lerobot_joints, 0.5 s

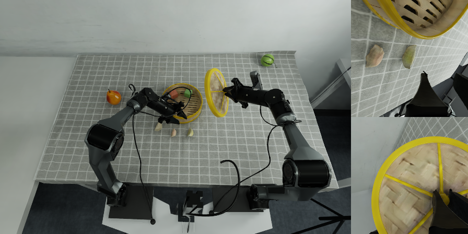R joints 1 85 -66 54 44 12, 389 -165 241, 57 58 -58, -35 -47 -81, 15. L joints -20 104 -73 -48 59 -12, 312 29 124, -6 -67 -74, 29 -73 62, 39. Camera -114 32 942, 47 2 -88, 3 -100 -1
{"right_j1.pos": 0.6, "right_j2.pos": 84.6, "right_j3.pos": -65.8, "right_j4.pos": 53.8, "right_j5.pos": 43.8, "right_j6.pos": 12.2, "right_grip.pos": 15, "left_j1.pos": -20.2, "left_j2.pos": 104.2, "left_j3.pos": -73.3, "left_j4.pos": -48.1, "left_j5.pos": 59.3, "left_j6.pos": -12.3, "left_grip.pos": 39}

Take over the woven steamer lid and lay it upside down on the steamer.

{"right_j1.pos": 1.2, "right_j2.pos": 81.8, "right_j3.pos": -63.7, "right_j4.pos": 70.4, "right_j5.pos": 44.2, "right_j6.pos": 22.3, "right_grip.pos": 0, "left_j1.pos": -17.6, "left_j2.pos": 105.5, "left_j3.pos": -75.8, "left_j4.pos": -70.6, "left_j5.pos": 64.2, "left_j6.pos": -10.2, "left_grip.pos": 40}
